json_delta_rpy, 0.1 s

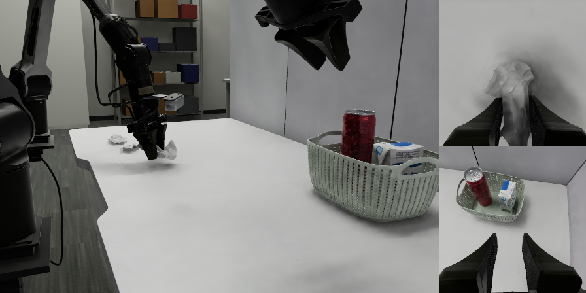R 391 -373 248, 67 15 -72, 21 -98 -1, 29. L 265 91 27, 16 -13 -98, -66 -75 -1, 29. Camera 81 -800 255, 35 91 -23, 93 -36 0

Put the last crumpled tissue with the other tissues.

{"left": {"position": {"x": -0.1, "y": 0.0, "z": 10.9}, "grip": 0.00}}
